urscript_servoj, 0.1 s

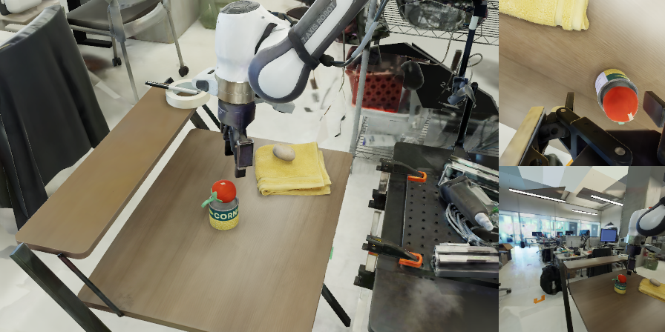R joints -7 41 9 -103 -10 146 -28, 658 26 126, 4 2 -100, -59 81 -1, 79. Camera 326 907 812, 26 -76 -59, -95 -32 0
servoj([-0.1148, 0.7129, 0.1518, -1.8031, -0.1671, 2.5525, -0.4875])
rq_move(28)

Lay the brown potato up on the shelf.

servoj([-0.1506, 0.6419, 0.1104, -1.9530, -0.1316, 2.6926, -0.3906])
rq_move(31)
